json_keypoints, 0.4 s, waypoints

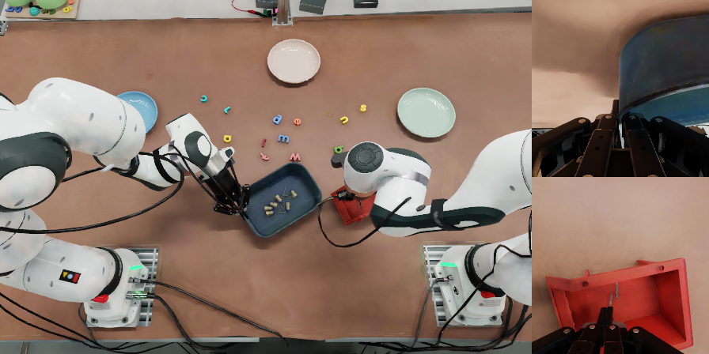R 212 -213 75, 3 -21 -98, 17 -96 21, 4. L 163 139 59, -60 -46 -66, 50 -86 14, 5. Camera -50 57 1034, 33 1 -94, -1 -100 -2
{"right": {"points": [207.6, -187.7, 192.5, 209.8, -201.7, 72.7, 213.8, -224.4, 77.8]}, "left": {"points": [234.9, 194.1, 138.3, 169.5, 128.7, 60.8, 157.1, 150.2, 57.2]}}

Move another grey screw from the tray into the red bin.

{"right": {"points": [209.1, -193.6, 158.8, 214.8, -208.2, 39.4, 217.9, -227.8, 43.7]}, "left": {"points": [235.2, 194.0, 138.1, 168.5, 130.8, 60.2, 158.6, 148.0, 57.3]}}
